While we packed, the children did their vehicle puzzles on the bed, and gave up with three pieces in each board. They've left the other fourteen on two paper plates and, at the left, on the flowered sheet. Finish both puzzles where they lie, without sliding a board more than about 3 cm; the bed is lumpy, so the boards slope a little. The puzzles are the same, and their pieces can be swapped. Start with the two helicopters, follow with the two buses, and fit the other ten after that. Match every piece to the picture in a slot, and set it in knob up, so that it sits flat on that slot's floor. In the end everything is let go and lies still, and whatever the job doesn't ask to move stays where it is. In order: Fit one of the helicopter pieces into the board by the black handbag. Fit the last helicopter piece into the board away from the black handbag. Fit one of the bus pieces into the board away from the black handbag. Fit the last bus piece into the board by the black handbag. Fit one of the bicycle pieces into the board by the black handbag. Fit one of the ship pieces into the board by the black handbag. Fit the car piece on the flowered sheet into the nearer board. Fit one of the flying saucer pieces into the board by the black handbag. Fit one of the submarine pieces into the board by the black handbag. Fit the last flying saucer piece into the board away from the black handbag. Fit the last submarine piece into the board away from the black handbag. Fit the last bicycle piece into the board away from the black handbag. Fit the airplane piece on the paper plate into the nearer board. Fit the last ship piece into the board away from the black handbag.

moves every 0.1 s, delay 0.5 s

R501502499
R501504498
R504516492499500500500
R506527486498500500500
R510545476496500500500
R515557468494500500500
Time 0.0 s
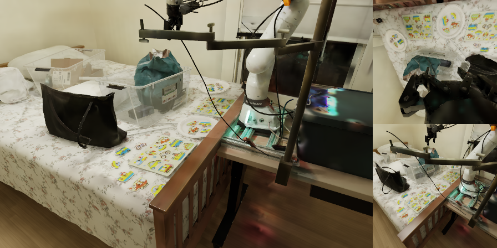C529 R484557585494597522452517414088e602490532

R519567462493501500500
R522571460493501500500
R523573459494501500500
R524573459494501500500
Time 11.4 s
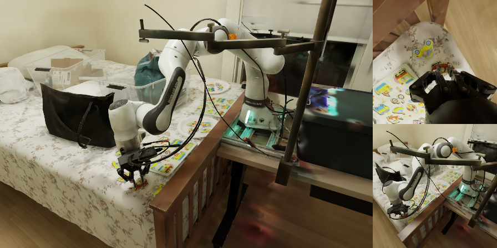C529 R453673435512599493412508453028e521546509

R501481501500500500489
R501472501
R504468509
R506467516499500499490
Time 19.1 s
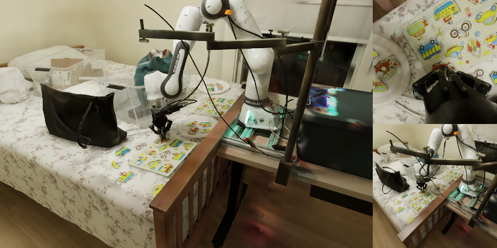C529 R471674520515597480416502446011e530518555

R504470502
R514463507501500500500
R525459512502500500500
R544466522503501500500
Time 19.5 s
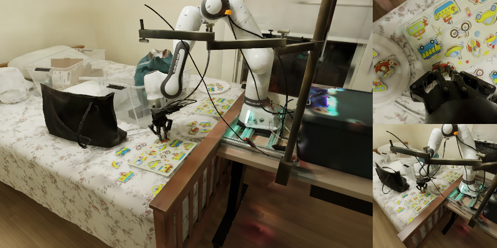C529 R471673520514597480416501446028e530518555

R559473530505501500500
R572481537506501502500
R577487541507501504500
R580490544508501505500
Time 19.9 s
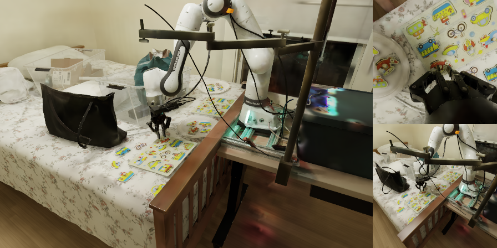C529 R469669521512597481416500446028e533515555

R580492545508501505500
R571492541508500505500
R562493537507500504500
R547494528506500503500
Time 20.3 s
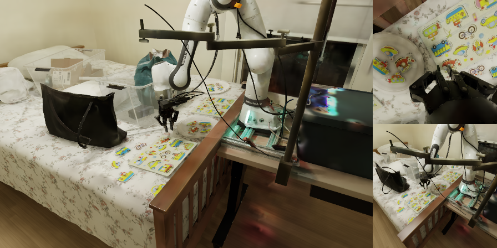C529 R481664528511598486416502446028e542507554

R534495520505500503500
R522495511503501502500
R514495504
R509494501
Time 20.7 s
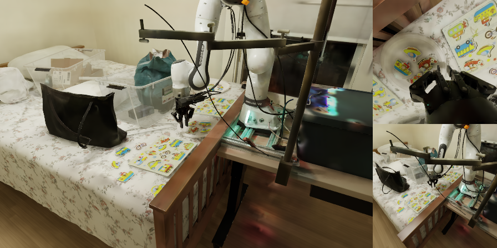C529 R501664539507599492415502447028e551501552

R507494501
R507494502
R507494502
R507495501
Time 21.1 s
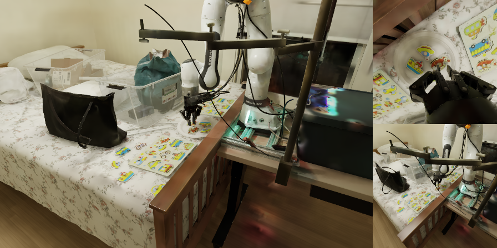C529 R509664545505600496416502446028e554498552

R505496501
R503497501
hold
hold
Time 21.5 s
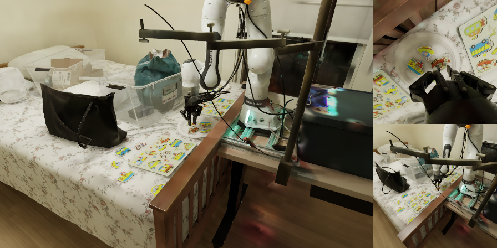C529 R510664545505600496416502446028e555498551

hold
R499502499
R499502499
R499502499
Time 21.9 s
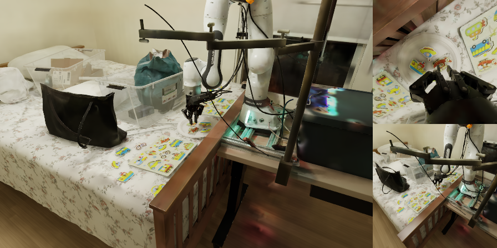C529 R511663546504600497415502447028e557497550

R499502499
R499502499
R499502499
R499502499
R499502499
R499502499
hold
hold
R498501500
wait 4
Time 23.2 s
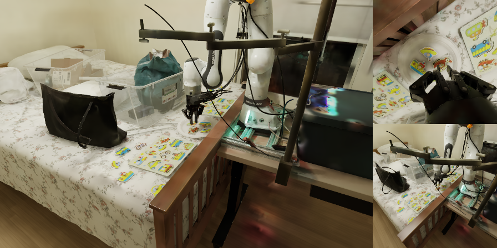C529 R512663546505600497415502447028e557497550

hold
R500504501
R500508501
R500513500
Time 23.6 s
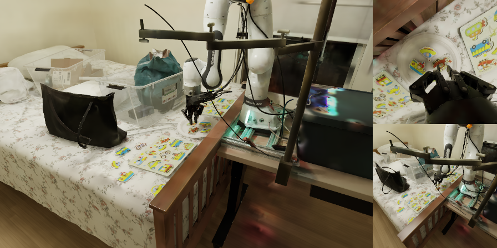C529 R511663546505600497415502447028e556497551

R500517500
R500519499
R499519499499500499500
R499517499
R499514500
R499511500
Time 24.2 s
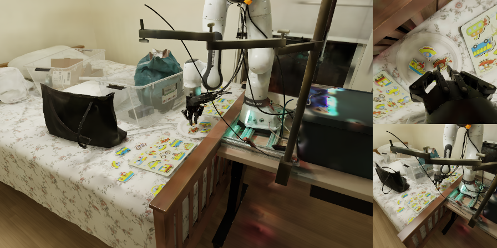C529 R511665546504600497415502447028e554498551

R499507500
R499504500
R499502500
hold
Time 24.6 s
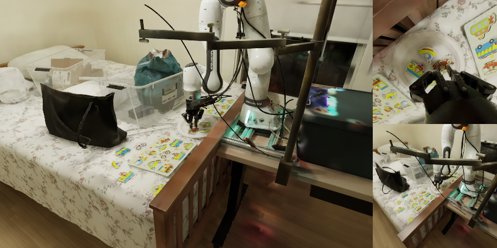C529 R512670546505600496415502447028e548502552

hold
hold
R499499500500500500472
R499499500500500500472
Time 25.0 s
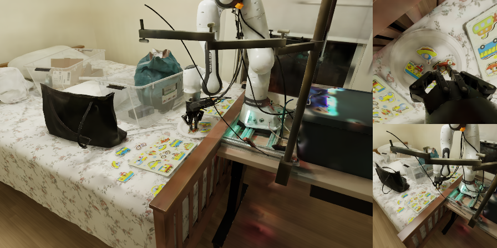C529 R512672546505600496415502447028e545504552

R500499500500500500474
R500499500500500500483
R501495500500500500490
R501491500500500500490
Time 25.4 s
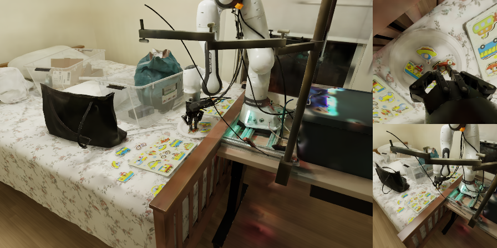C529 R511672546505600496415502447027e545504552

R501480500500500500490
R501470501
R505464509
R510461518
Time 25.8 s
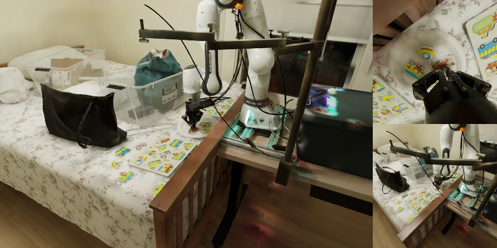C529 R511672546505600496415502447011e546504552

R519468536502502498490
R525476549502502498490
R531485564502503498490
R535490572501504498490
R537494579501504498490
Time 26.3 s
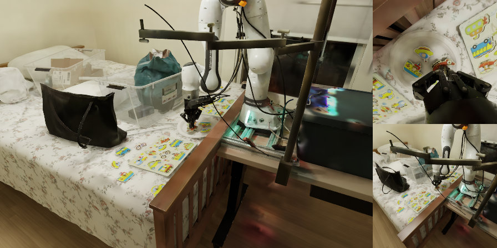C529 R509667545504600495415501447011e551501553

R537495583500504498490
R536495583500504498490
R534495583500504497490
R531495583500504498490
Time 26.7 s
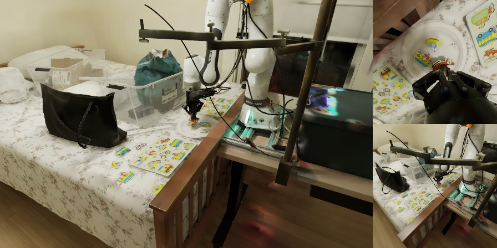C529 R512661559504600496413501450011e560496555

R529496582499503498490
R528499582499503498490
R528502581498504498490
R527504581498504498490
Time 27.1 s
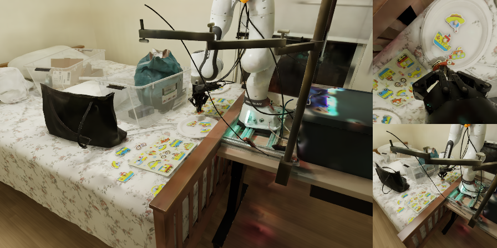C529 R522661584504600497410502456011e565496562

R527505581497504498490
R525506581497504498490
R524506580497504498490
R521510572497503499490
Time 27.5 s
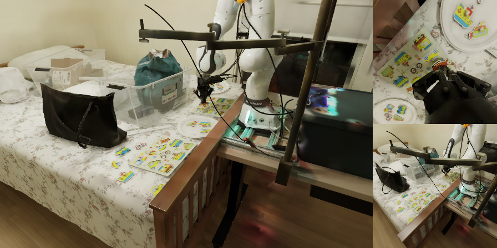C529 R530659609504600499408504461011e569497569

R518514565496503500490
R512518548496502500490
R508521536496502500490
R502522520496501501490
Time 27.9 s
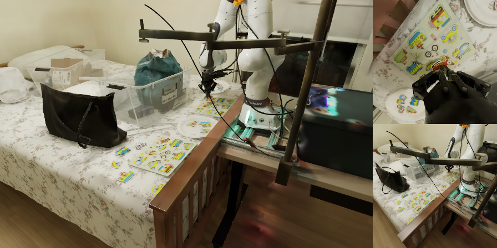C529 R539659635506600500406506466011e571500578

R499521509496500501490
R498517503496499501490
R498512501497499501490
R498507501
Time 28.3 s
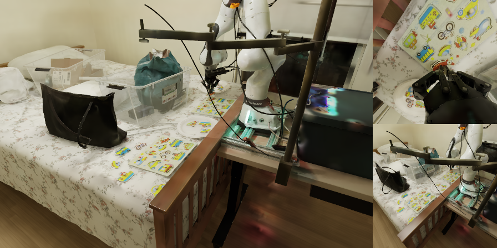C529 R545661654507600500405507470011e571506588

R498503501
R498501501
hold
hold
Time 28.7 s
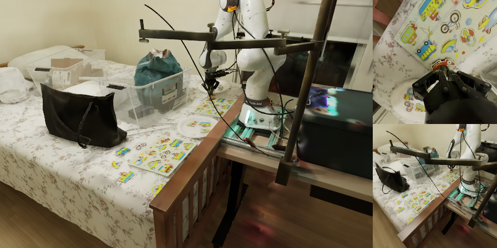C529 R546667658508600499405508471011e569511593

hold
hold
hold
hold
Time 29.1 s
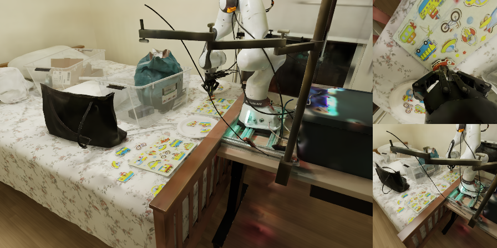C529 R546668658508600498405508470011e569512594

hold
hold
hold
hold
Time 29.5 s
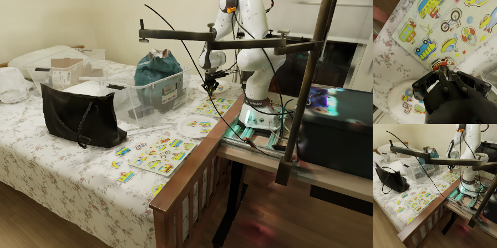C529 R545668658507600498405506470011e569512594

hold
R500503499500500501490
R500505499
R501508499499500502490
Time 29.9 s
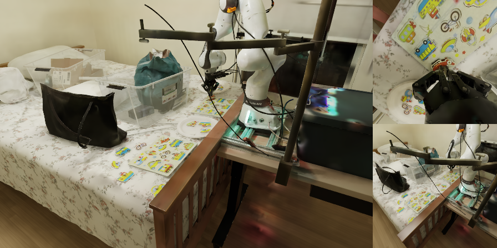C529 R545668658507600497405506470011e569512594

R500510500
R500510501
R499508503
R498506503
R498504503
R498502503
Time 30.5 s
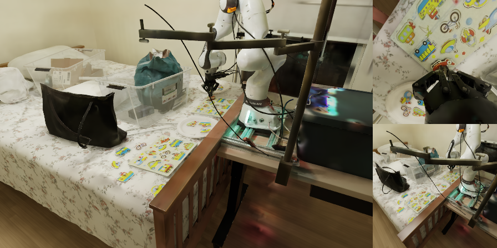C529 R545669657506600496405505470011e570513595

R499502503
R499502503
R499503502
R500504502
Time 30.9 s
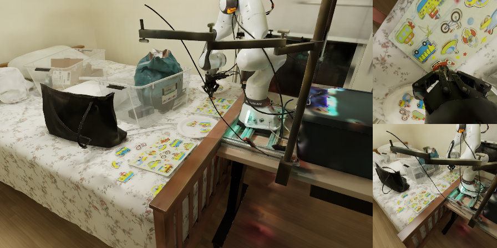C529 R546671657506600494405504470011e570514596

R500503501
R500502501
hold
hold
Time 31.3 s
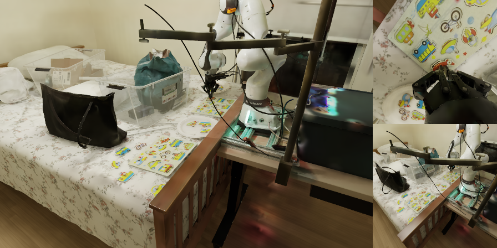C529 R545671657506600495405504470011e570514597

hold
R501502500
R501503500
R501503499
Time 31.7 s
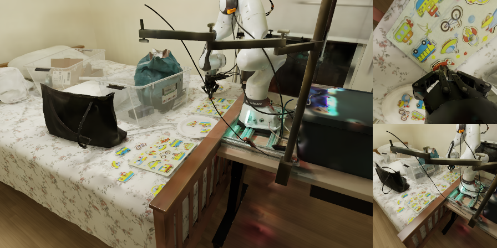C529 R545672658505600495405504470011e570514597

R501503499
R501502499
R501502499
R501502499
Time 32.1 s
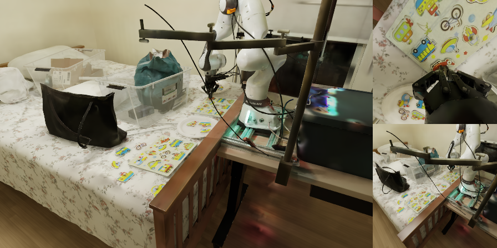C529 R545672658505600496405504470011e570514597

R501502499
R501502499
R501502499
R501497499
R500492500
R500486500
R499481500
R499479500
R499478499
R500481497
R501485495
R502489494
R502492493
R502493493
R502494493
R502494493
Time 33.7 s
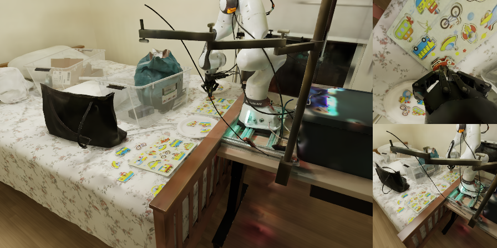C529 R544670659504600497405503470011e570514596

R502494493
R502494493
R502493494
R502493494
R501493495
R501493497
R500494497
R500496498
R499498498
hold
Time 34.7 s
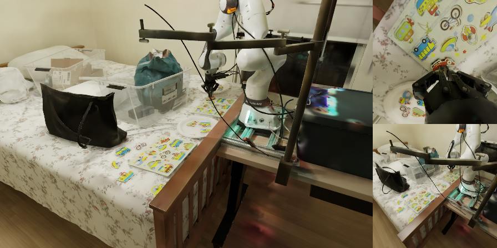C529 R545670659505600496405504470011e570513596

hold
hold
hold
hold
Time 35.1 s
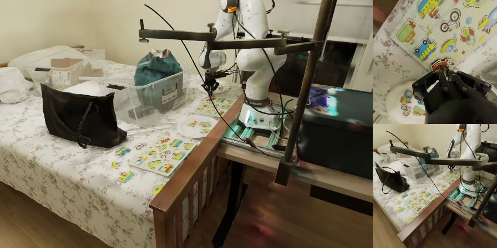C529 R545668658505600496405504470011e570512595

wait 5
R500501502
R500501502
R500501502
R500501502
R500501502
R501504502
R502507501
R503509501
R503511501
R502511502
R501510503
R500507505
R500505505
